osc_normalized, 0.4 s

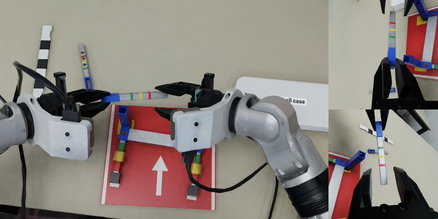R 307 24 159, 15 89 -43, 75 18 63, 29. L 287 111 160, 60 -63 -50, -73 -19 -65, 10. Camera 99 -29 689, 34 8 -94, 23 -97 0

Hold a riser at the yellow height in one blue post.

[0.019, 0.109, -0.049, 0.000, 0.000, 0.000, 0.29, 0.000, 0.000, 0.000, 0.000, 0.000, 0.000, 1.00]
